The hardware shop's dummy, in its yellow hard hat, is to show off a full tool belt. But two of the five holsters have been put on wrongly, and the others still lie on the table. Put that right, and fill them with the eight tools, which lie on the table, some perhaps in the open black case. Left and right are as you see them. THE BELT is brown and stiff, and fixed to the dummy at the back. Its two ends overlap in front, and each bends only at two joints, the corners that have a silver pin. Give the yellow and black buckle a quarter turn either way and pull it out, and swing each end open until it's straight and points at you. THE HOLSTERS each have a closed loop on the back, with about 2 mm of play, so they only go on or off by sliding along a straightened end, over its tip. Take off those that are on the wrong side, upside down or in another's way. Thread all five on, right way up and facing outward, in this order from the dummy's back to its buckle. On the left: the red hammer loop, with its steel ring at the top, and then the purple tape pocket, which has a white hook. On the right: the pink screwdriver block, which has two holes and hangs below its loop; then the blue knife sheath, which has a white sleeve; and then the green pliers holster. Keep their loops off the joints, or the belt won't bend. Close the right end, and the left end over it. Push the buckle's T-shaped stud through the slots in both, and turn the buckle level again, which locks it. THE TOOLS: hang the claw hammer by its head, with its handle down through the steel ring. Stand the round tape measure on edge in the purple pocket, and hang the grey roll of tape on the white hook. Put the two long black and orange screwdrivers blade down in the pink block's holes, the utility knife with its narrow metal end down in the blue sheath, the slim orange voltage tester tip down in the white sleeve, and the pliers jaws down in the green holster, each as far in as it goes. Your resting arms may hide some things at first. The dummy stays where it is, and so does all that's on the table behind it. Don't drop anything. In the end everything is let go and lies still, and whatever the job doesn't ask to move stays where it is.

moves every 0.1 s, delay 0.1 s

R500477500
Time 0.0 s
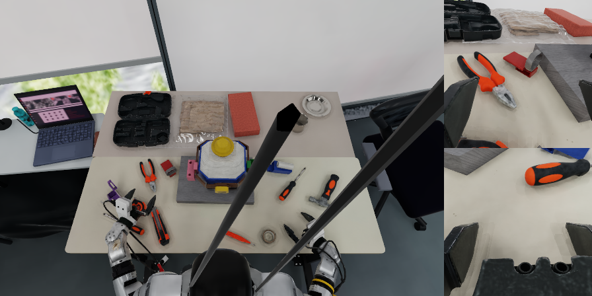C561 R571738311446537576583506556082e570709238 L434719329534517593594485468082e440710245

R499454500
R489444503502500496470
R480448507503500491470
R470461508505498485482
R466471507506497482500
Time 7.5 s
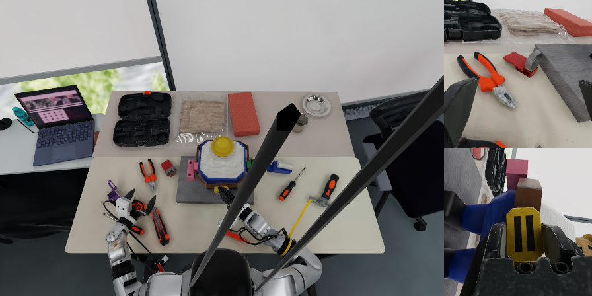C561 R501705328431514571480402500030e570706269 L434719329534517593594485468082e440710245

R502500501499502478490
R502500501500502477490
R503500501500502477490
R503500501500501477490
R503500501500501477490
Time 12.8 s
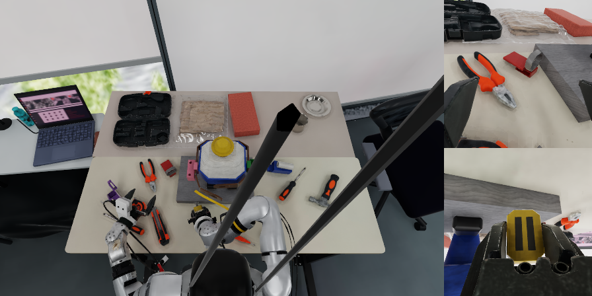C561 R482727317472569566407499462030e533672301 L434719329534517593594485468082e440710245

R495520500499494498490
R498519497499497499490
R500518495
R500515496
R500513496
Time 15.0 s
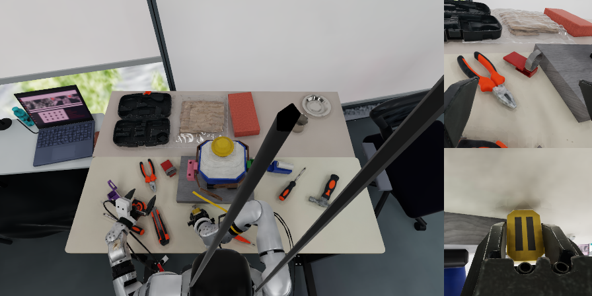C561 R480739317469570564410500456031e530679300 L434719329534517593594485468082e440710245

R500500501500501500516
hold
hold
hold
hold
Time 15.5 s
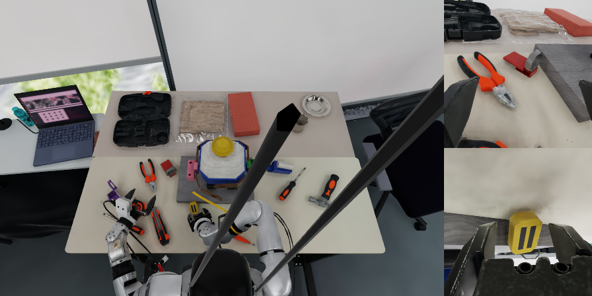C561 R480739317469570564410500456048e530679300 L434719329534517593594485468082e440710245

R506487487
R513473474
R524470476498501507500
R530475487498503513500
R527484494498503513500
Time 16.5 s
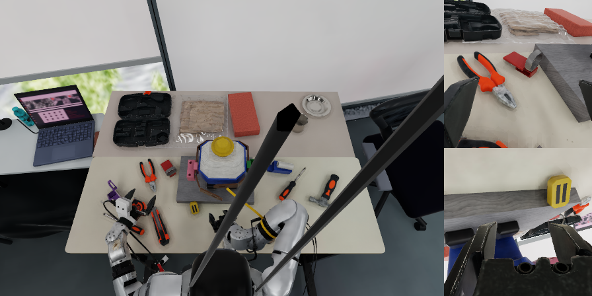C561 R501726313461565565408475469048e555674297 L434719329534517593594485468082e440710245

R526491497497502513500
R522489495497500514500
R526490495496501515500
R527493497495503513500
R525494495494502513500
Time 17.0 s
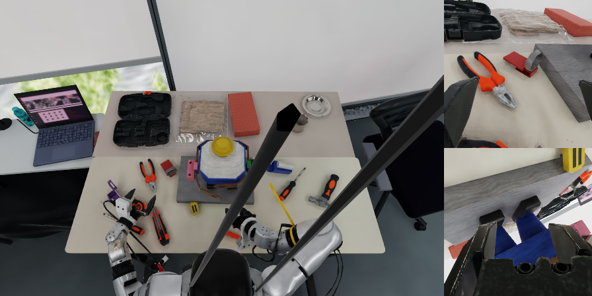C561 R515721316453557567414455478048e574670283 L434719329534517593594485468082e440710245

R529493496494503515500
R528495496494504513500e517493457
R527497495493503514500
R528493497494503516500
R526492500496504514500
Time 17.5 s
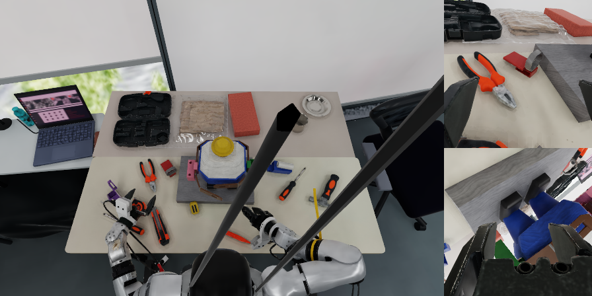C561 R528717316447550568424437487048e582665266 L434719329534517593594485468082e440710245

R527493499494504515500
R531492500494505516500
R529493501495505514500
R528493500495505515500
R533490501495505517500
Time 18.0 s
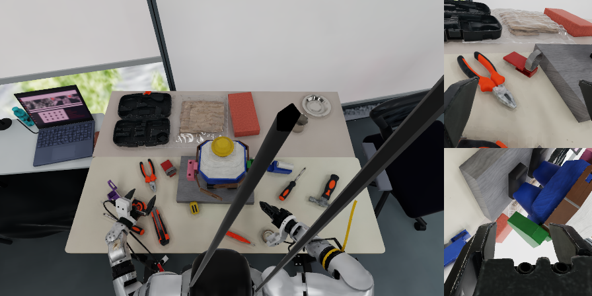C561 R541712317442542570438422496048e583664254 L434719329534517593594485468082e440710245

R531491502495506515500
R532490502495506515500
R534488503495507517500
R533490503496507514500
R532489503496507515500
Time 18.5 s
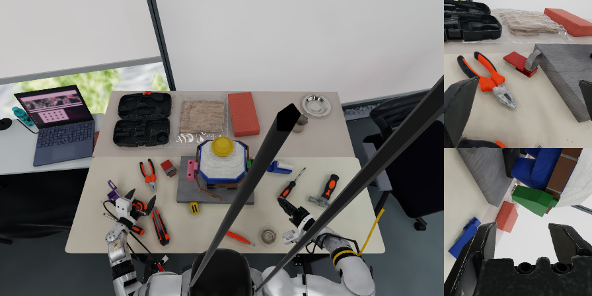C561 R555708319440534572456410505048e583663252 L434719329534517593594485468082e440710245

R531490502496506515500
R532490502496506515500
R522494501497505510500
R518496500498505508500
R517496500498505508500
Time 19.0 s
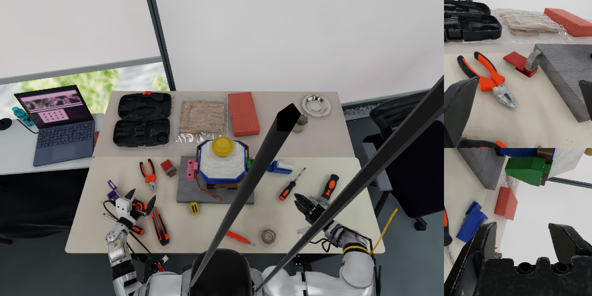C561 R566704320439526575473404511048e583664256 L434719329534517593594485468082e440710245

R518497500497504508500
R516496500498504507500
R514497500498504506500
R512498500498504505500
R511498500498503505500
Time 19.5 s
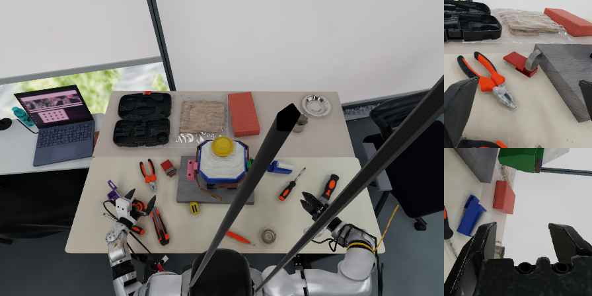C561 R571702321440522577482403514048e583664259 L434719329534517593594485468082e440710245

R512498499498503505500
R512498499498503505500
R509499499499503503500
R506500499499503502500
R504501499
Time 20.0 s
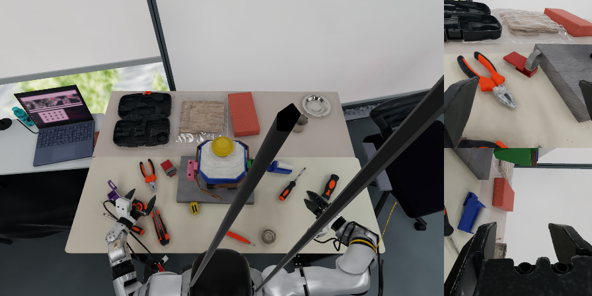C561 R574701321440521577487402516048e583665261 L434719329534517593594485468082e440710245

R504501498
R504502498
R504502498
R503502499
R502500499
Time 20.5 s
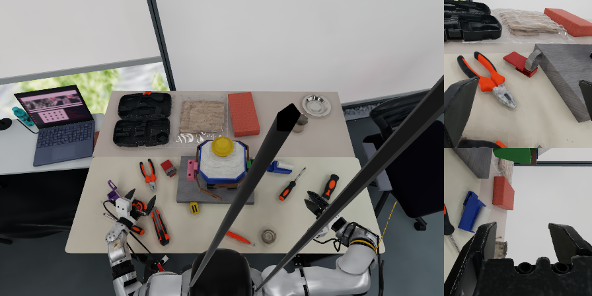C561 R574701321441520578488402516048e583665261 L434719329534517593594485468082e440710245

hold
hold
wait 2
L503499502500501500500e500500502
L513496506501506501500e499500506
L529492511501512504500e498499512
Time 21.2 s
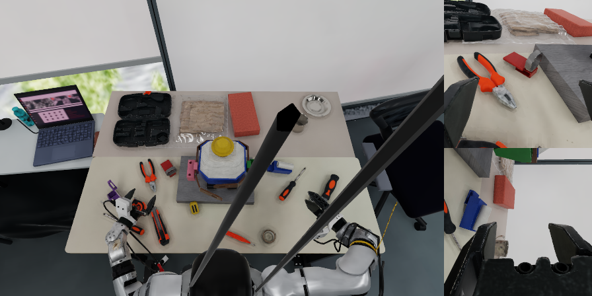C561 R575701321442521578488402517048e583665261 L435719329535516592593485468082e440710246

L545489515502519507500e498498519
L558486516502524509500e498497524
L567484514503528512500e498495530
L574483508503531516500e498492533
L577483502504533520500e498488535
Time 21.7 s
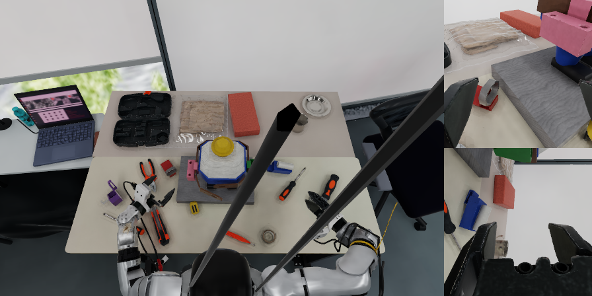C561 R575701321442521579488402517048e583665261 L457711337561517578579498439082e439708256

L576485495505534524500e499484537
L570489488506534527500e500480538
L562493483507532531500e501477537
L552497480507529533500e502473535
L544499477508528534500e503470532
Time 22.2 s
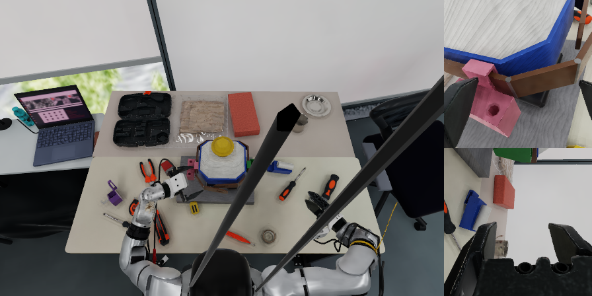C561 R575701321442521578488402517048e583665261 L484704337577542548539529413082e438700272

L549497467509533533500e507470531
L553495462509537531500e511470530
L554493459509539529500e513471528
L553491458508540528500e515471526
L551489458508539526500e516473523
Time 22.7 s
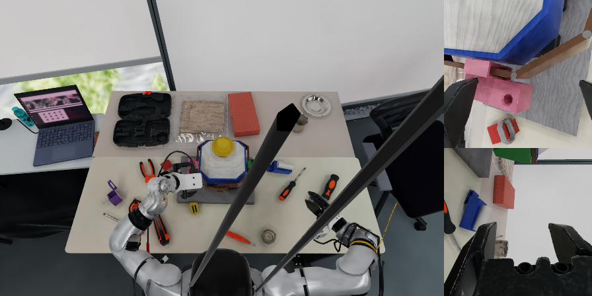C561 R575701321442521578488402517048e583665261 L481705337545577545510546412082e436685281

L547488461509539524500e514474519
L500500500500500500500
L500500500500500500500
L500501503
L493502506
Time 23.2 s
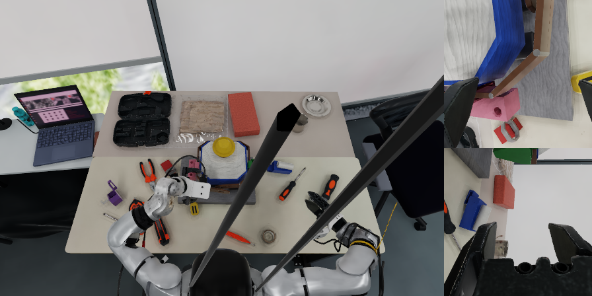C561 R575701321442521578488402517048e583665261 L485705330542583537487546412081e436680283

L495501506
L496501505
L497500505
L497501504499497499500
L497501505499497499500
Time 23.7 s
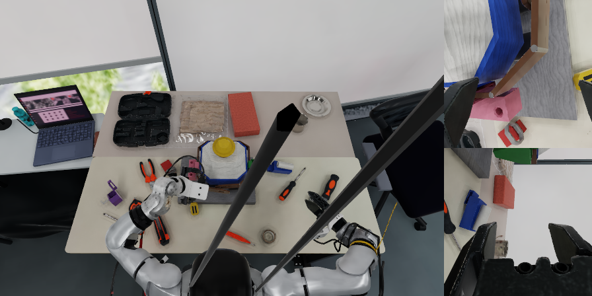C561 R575701321442521578488402517048e583665261 L484705331544583535483546413081e435680281

L491491497500497499500
L485481490500497500500
L494478487502501504460
L506481490505506508460
L513490494507508511463
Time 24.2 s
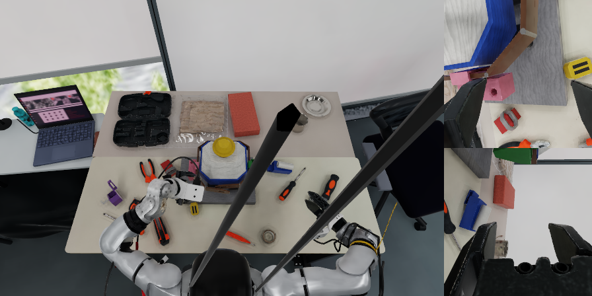C561 R575701321442521578488402517048e583665261 L481701327541584535482545412059e434677279

L511497498507506512482
L510499501506505511493
L505498503505502507500
L504498503504501506500e504488505
L505497503504502506500e505487505
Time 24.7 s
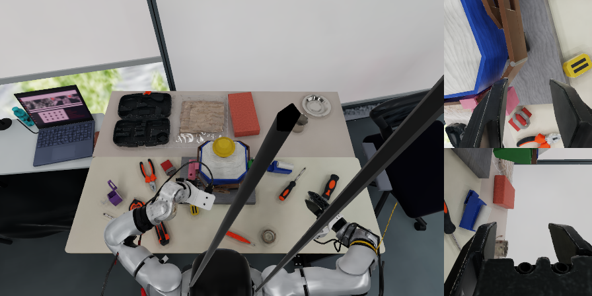C561 R575701321442521578488402517048e583665261 L486701324531588536466546418032e437674284

L507497502504503506500
L507500501503503506500
L507497502505503506500
L504496505505501504500
L501495505504500502500
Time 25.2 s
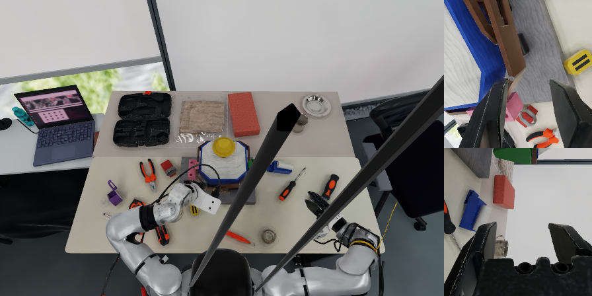C561 R575701321442521578488402517048e583665261 L489701323525589537456545422032e439671286

L500495506
L501494506503499500500
L501493506503499499500
L501493506503499499500
L500495505
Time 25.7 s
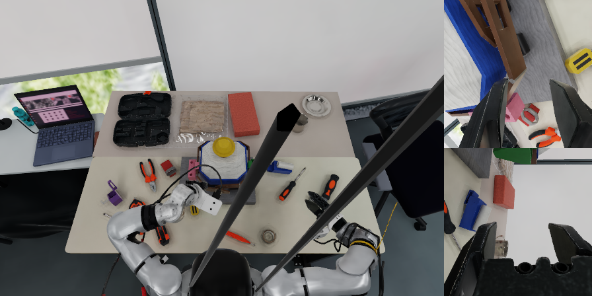C561 R575701321442521578488402517048e583665261 L489701323524589538455545423032e439670286

L500496504
L500497502
L501498501
hold
hold
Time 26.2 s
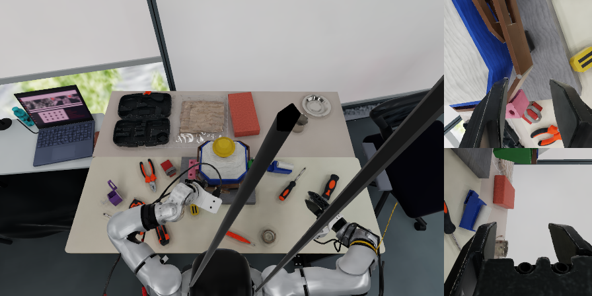C561 R575701321442521578488402517048e583665261 L489700324524588540456547424032e440670287

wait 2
L502506501
L505512503
L507517504500499501500
L507518504
L504512503
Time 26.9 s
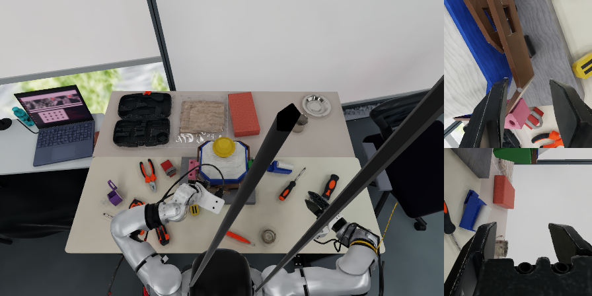C561 R575701321442521578488402517048e583665261 L492703325524588540455547424032e441672288

L500506502
L499502501
hold
L501502494500507501500
L503503488500514501500
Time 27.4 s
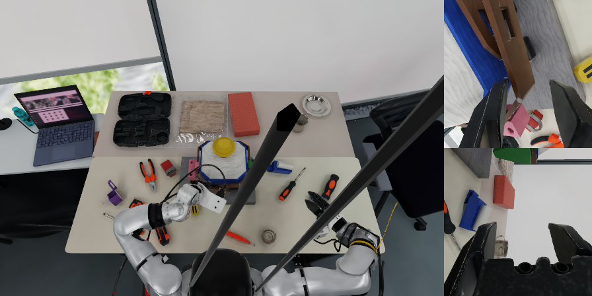C561 R575701321442521578488402517048e583665261 L492705326523589540456547423032e441673288

L502502481500520500500
L503502474499522500500
L500503469498524501500
L498504468497524501500
L492503472497523500500
